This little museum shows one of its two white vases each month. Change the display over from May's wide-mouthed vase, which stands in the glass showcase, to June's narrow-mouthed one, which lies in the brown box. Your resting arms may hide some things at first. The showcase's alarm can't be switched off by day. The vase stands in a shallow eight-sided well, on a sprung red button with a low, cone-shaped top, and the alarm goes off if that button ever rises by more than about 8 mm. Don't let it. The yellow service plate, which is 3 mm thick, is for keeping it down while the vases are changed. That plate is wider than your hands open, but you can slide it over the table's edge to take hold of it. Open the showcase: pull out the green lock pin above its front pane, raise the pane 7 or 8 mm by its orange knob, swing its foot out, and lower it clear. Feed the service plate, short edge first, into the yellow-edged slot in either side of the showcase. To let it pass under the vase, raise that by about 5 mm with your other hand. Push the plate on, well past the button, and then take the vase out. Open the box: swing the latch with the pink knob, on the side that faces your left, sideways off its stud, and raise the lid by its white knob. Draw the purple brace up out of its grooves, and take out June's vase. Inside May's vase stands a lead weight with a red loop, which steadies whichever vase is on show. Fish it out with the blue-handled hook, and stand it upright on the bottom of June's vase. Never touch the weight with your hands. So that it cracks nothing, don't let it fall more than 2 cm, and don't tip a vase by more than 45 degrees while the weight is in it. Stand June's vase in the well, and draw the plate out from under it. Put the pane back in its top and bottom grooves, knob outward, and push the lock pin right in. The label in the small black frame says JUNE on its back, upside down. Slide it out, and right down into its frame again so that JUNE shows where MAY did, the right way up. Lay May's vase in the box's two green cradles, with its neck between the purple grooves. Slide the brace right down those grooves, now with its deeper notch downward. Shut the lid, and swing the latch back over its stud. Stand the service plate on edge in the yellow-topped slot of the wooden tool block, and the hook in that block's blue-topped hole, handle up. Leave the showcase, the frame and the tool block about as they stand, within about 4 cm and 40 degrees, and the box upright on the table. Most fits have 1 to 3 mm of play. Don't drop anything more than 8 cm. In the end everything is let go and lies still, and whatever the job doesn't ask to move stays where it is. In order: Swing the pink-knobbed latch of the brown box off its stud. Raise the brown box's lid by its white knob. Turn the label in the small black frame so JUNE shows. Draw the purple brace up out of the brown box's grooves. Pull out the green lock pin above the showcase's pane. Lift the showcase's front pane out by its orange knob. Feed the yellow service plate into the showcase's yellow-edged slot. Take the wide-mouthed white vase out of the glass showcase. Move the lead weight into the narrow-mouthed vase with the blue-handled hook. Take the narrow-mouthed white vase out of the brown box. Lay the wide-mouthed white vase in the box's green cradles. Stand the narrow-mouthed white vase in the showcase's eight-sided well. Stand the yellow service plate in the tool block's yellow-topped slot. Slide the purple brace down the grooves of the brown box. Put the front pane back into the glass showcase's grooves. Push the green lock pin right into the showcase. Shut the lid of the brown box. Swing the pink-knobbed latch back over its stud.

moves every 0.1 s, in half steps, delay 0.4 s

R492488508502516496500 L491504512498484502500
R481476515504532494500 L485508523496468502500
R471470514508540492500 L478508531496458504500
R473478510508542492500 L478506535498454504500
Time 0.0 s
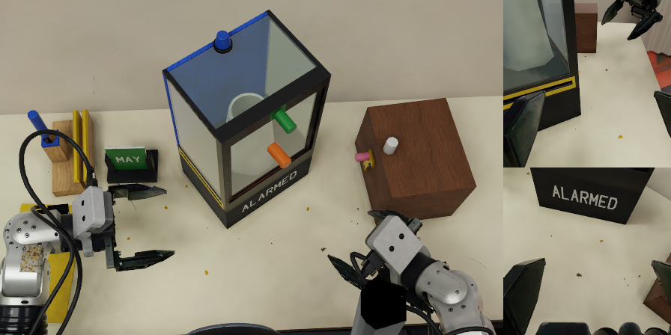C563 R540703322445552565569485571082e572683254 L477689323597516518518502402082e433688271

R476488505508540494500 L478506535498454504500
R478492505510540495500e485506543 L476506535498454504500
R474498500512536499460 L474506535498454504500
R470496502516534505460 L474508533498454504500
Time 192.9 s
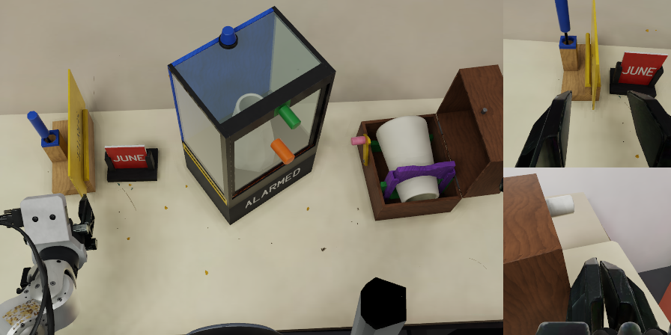C563 R602691347525525593597498474001e580658266 L441690336489540591599501512040e426683257

hold
R472486502496488500500
R444474505492476502500
R432474504490472503500
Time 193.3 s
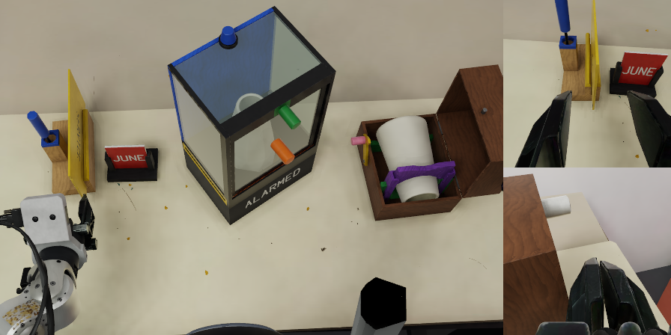C563 R603691347526525593596498474001e580657266 L441690336489540591599501512040e426683257

R424478506490470505500
R411478509490468505500
R423486508490472505500e498484498
R424498502492486506505e500492496
R422504497492498504505
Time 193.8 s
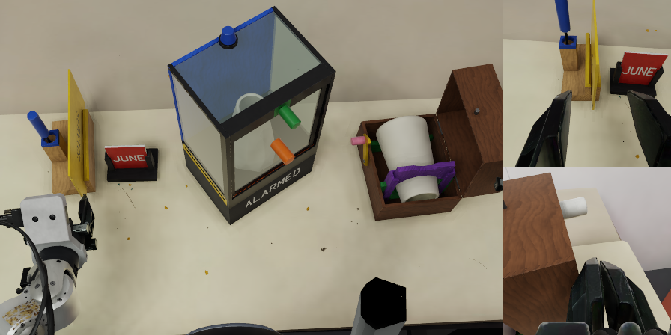C563 R597687347517530594599495484001e580652265 L441690336489540591599501512040e426683257

R418504497492502502500
R420512495496512502500
R422526491498524504500
R429536488498524502500
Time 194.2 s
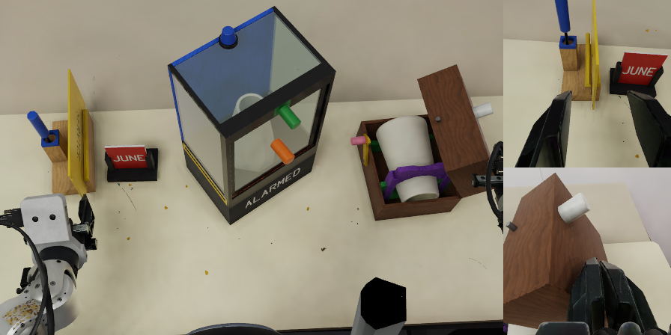C563 R585685347505535593600496496001e580649265 L441690336489540591599501512040e426683257

R435552482494524498500
R443558483494528496500
R447558485496524496500
R455554487496520496500
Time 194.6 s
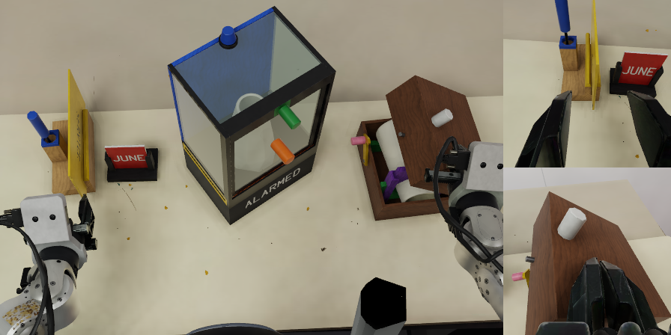C563 R571686348513536593599499487001e580652267 L441690336489540591599501512040e426683257

R477530491498510494500
R486514495
R488482497497492488500
R482460499495486482500
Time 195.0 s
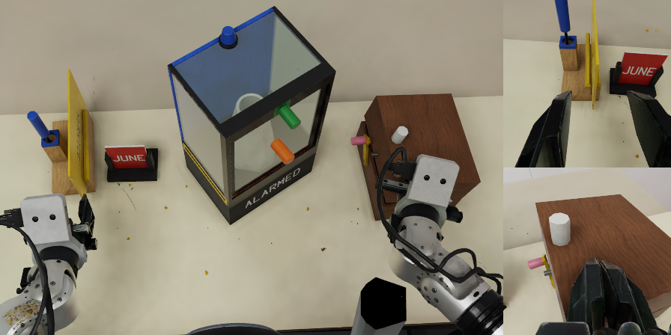C563 R560695346527537589596500471001e578665272 L441690336489540591599501512040e426683257

R472464498493478476500
R468480500494474472500
R466494500494472468500
R468496498494472462500
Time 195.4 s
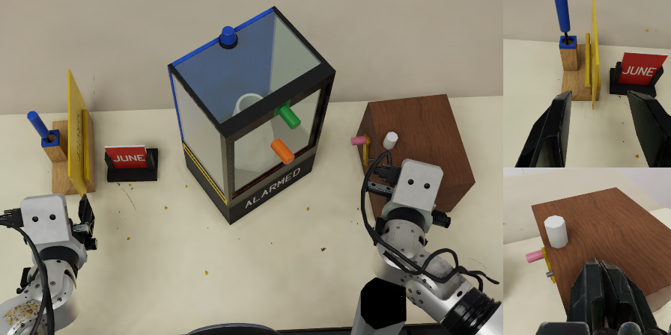C563 R559696345531537588595494469001e577668274 L441690336489540591599501512040e426683257

R468498498494472460527
R468500496494474460527
R470504496494476460515
R470506494494478460500
